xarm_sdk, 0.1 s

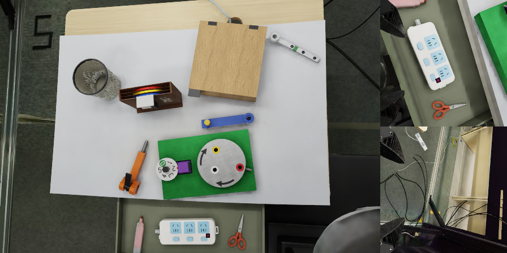R 486 -335 195, 79 22 -57, 27 -96 0, 92. L -138 375 2, 36 -11 -93, -32 -95 -2, 90. Camera 147 216 865, 10 17 -98, 3 -99 -17
right.set_servo_cartesian([486.0, -335.2, 195.2, -179.8, -55.3, 15.6])
right.set_gripper_position(850)
left.set_servo_cartesian([-137.8, 375.4, 2.4, -179.0, -22.3, -19.2])
left.set_gripper_position(829)

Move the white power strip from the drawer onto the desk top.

left.set_servo_cartesian([-121.1, 377.4, 0.5, -178.2, -21.7, -29.4])
left.set_gripper_position(827)
